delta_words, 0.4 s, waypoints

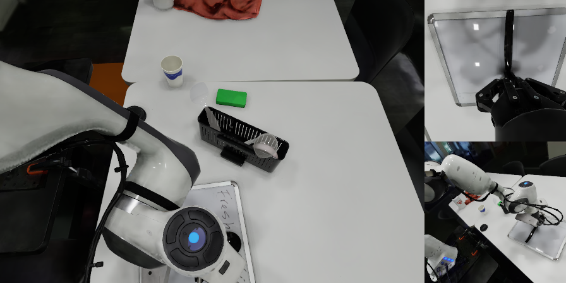R -38 626 19, -4 100 0, -10 0 99, 14. Camera 666, -1 89 45, 100 1 0

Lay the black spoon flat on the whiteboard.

R right 8 down 5 near 4 ccw 1 tipright 2 close 13
